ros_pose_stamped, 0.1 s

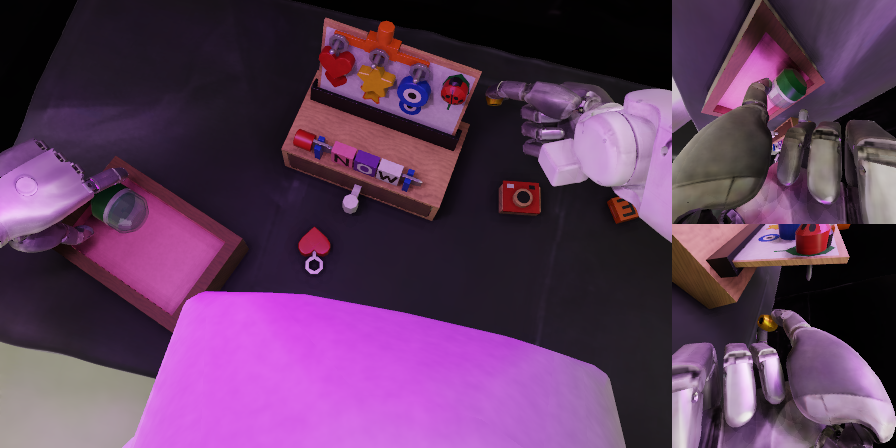R 590 -104 99, 16 92 -36, -34 40 85, 19, tips -46 -82 197, -43 -108 196, -26 -77 97, -6 -78 92, 12 -86 82. L 336 364 106, 28 5 -96, 91 -33 25, 64, tips -55 60 197, -54 138 198, -27 81 95, -5 83 90, 13 89 80. Camera 174 24 794, 27 6 -96, 21 -98 0
right_pose: {position: {x: 0.5903, y: -0.1038, z: 0.0995}, orientation: {x: -0.098, y: 0.820, z: 0.540, w: 0.163}}
right_gripper: {position: 0.0188}
right_thumb: {thumb_x: -0.0457, thumb_y: -0.0815, thumb_z: 0.1966}
right_index: {index_x: -0.0434, index_y: -0.1083, index_z: 0.1956}
right_middle: {middle_x: -0.0262, middle_y: -0.0770, middle_z: 0.0966}
right_ring: {ring_x: -0.0063, ring_y: -0.0785, ring_z: 0.0917}
right_little: {little_x: 0.0122, little_y: -0.0856, little_z: 0.0825}
left_pose: {position: {x: 0.3357, y: 0.3643, z: 0.1055}, orientation: {x: 0.806, y: 0.574, z: 0.130, w: 0.064}}
left_gripper: {position: 0.0638}
left_thumb: {thumb_x: -0.0549, thumb_y: 0.0605, thumb_z: 0.1973}
left_index: {index_x: -0.0536, index_y: 0.1382, index_z: 0.1978}
left_middle: {middle_x: -0.0270, middle_y: 0.0809, middle_z: 0.0945}
left_ring: {ring_x: -0.0053, ring_y: 0.0829, ring_z: 0.0902}
left_little: {little_x: 0.0126, little_y: 0.0890, little_z: 0.0796}

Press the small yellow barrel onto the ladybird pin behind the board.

right_pose: {position: {x: 0.5915, y: -0.0891, z: 0.0987}, orientation: {x: 0.007, y: 0.781, z: 0.609, w: 0.134}}
right_gripper: {position: 0.0000}
right_index: {index_x: -0.0434, index_y: -0.1082, index_z: 0.1955}
left_pose: {position: {x: 0.3356, y: 0.3641, z: 0.1056}, orientation: {x: 0.806, y: 0.574, z: 0.130, w: 0.065}}
left_gripper: {position: 0.0652}
left_thumb: {thumb_x: -0.0548, thumb_y: 0.0607, thumb_z: 0.1973}
left_index: {index_x: -0.0534, index_y: 0.1378, index_z: 0.1978}
left_middle: {middle_x: -0.0271, middle_y: 0.0809, middle_z: 0.0944}
